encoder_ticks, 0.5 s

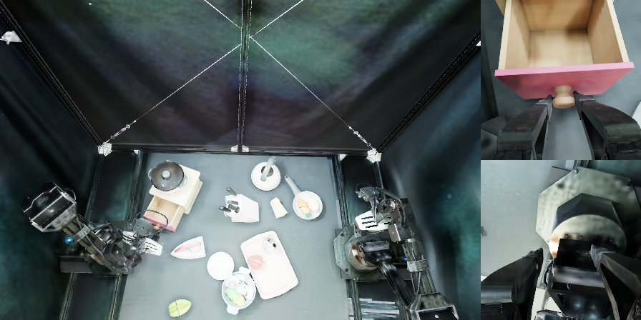R joints -82 -58 52 8 101 -2, 42 -431 171, -13 11 -99, 21 -97 -14, 50. L joints -41 -16 73 53 68 -147, 69 307 57, 73 -27 -62, -34 -94 1, 22. Camera -211 10 1227, 44 -1 -90, 2 -100 2
1119,1393,2638,2144,3200,2023,50,1586,1863,2878,2647,2820,371,22

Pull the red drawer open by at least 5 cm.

1119,1393,2638,2144,3200,2023,49,1557,1871,2872,2625,2831,358,10
